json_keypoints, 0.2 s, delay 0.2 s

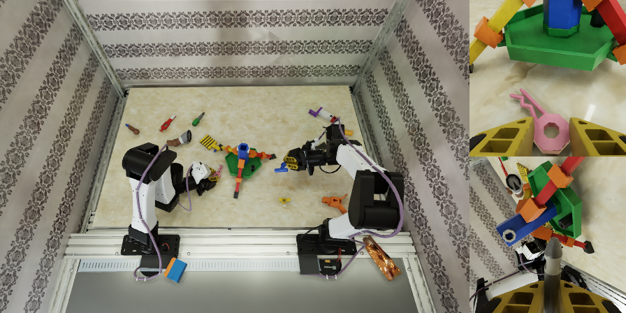R 267 -180 141, 16 87 -46, -55 -31 -77, 9. L 266 95 20, 45 -82 -34, -88 -48 0, 27. Camera -173 -11 966, 49 2 -87, 0 -100 -2
{"right": {"points": [247.3, -285.0, 196.9, 275.1, -175.9, 152.6, 258.9, -185.0, 129.9]}, "left": {"points": [211.5, 194.4, 60.0, 245.7, 84.1, 19.7, 286.6, 106.7, 19.7]}}

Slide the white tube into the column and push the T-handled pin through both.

{"right": {"points": [243.1, -273.1, 217.8, 282.0, -173.3, 162.8, 269.7, -178.7, 147.9]}, "left": {"points": [207.6, 199.8, 66.2, 228.0, 82.0, 25.9, 296.3, 119.7, 25.9]}}
